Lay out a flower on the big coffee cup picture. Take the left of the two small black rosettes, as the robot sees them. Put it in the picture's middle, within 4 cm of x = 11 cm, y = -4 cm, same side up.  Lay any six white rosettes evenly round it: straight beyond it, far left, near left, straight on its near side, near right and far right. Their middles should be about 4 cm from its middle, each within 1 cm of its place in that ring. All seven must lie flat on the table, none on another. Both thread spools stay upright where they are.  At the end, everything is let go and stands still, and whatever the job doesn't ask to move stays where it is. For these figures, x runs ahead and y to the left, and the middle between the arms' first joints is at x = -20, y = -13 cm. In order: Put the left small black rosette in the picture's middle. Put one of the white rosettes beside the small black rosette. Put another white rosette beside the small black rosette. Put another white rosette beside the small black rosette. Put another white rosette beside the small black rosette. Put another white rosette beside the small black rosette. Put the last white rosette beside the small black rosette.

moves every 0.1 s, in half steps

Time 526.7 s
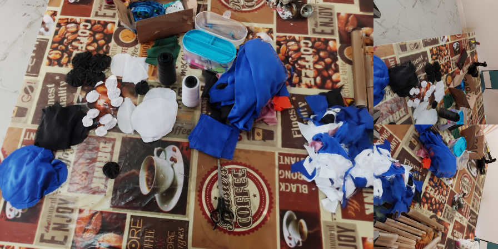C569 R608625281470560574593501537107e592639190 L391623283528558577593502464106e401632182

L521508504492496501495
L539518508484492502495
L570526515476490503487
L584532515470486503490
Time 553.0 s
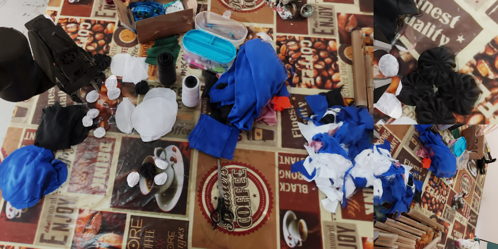C569 R608625281470560574593501537107e592639190 L438672340499600500577501563040e393590273

L504496504
L502496504e500508498
L502496504e500508498
L502498502
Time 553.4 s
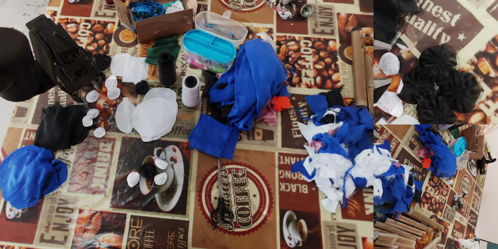C569 R608625281470560574593501537107e592639190 L439672340500600500578501563040e394591273

hold
hold
hold
hold
hold
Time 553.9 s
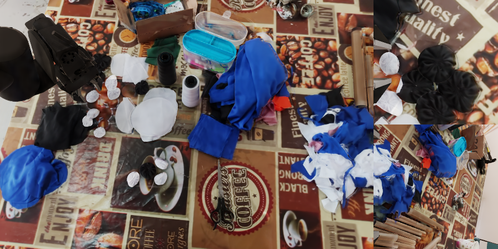C569 R608625281470560574593501537107e592639190 L439671341500600500578500563040e394591273

hold
L500520500
L502538500
L502536498
L502524498
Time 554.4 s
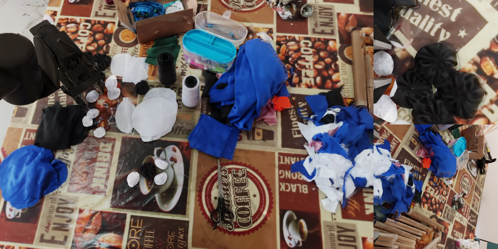C569 R608625281470560574593501537107e592639190 L439676341500600500577500563040e394593273

L500510500500500500481
L502504498500500500481e500518496
L500500498500500500486e499518494
L504500498498500498486
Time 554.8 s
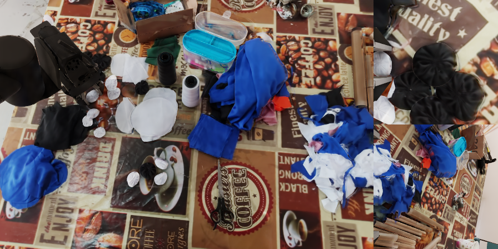C569 R608625281470560574593501537107e592639190 L439677341500600500577500563035e394595273

L502476500498500500486
L502452502
L502462504
L502486504
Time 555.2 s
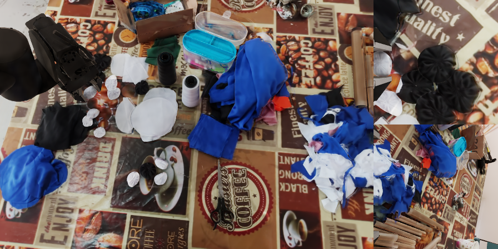C569 R608625281470560574593501537107e592639190 L439671341499600500577501563035e393593272

hold
hold
L517494474500502500490
L535490448
L557490415500506498490
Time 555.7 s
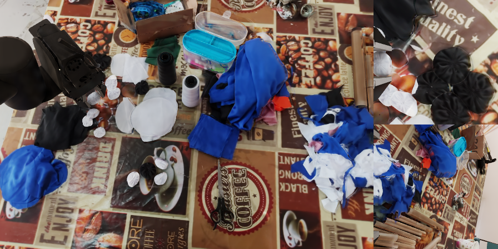C569 R608625281470560574593501537107e592639190 L443670334499600500577500563035e391593270

L571494392500508498490
L578502381500510500490
L577508379498510500490
L572514386498508498490
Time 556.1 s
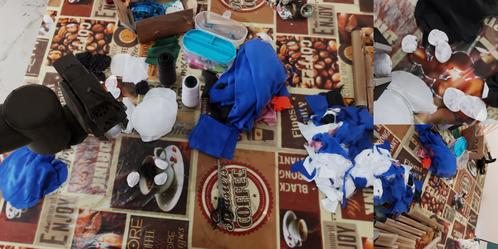C569 R608625281470560574593501537107e592639190 L458670311500600501580500560035e388595266

L565516394498508498490
L551518416498508500490
L540518439498506500490e518500518
L519526468e514494517
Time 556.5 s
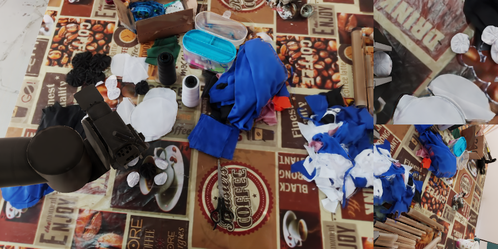C569 R608625281470560574593501537107e592639190 L468673297500600500582500557035e390598268

L505528491
L498522500
L500514500
L500508498500500500514
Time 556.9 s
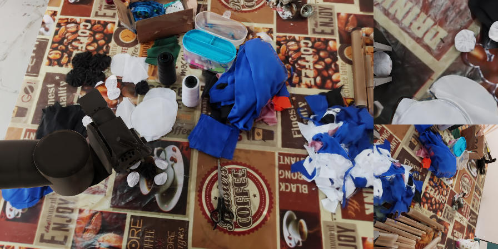C569 R608625281470560574593501537107e592639190 L468677296500600500583500556036e391598269

L500506498
L500504500e503490506
L500504500500500500494e503490506
L500500502500500500492
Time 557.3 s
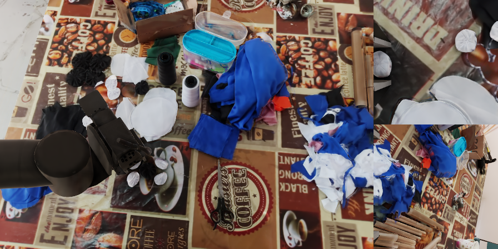C569 R608625281470560574593501537107e592639190 L468677296500600500583500556045e391597269

L502500500500500500494
hold
hold
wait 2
L500480500
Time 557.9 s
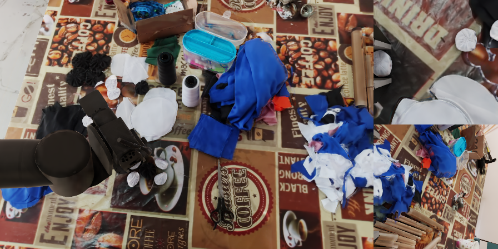C569 R608625281470560574593501537107e592639190 L468677296500600499583501556040e391596269

L500456500
L477454525502510500500
L453464545502518500500
L418480575502522500500
